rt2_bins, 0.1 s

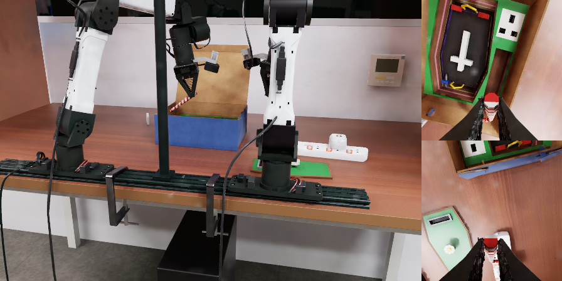R 301 -213 178, 11 16 -98, 96 -26 6, 11. L 318 24 163, 6 -18 -98, -98 -19 -2, 12. Camera -749 -257 367, 93 19 -31, 20 -98 1

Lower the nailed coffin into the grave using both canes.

0 128 128 128 128 128 129 255 129 128 130 128 127 128 255
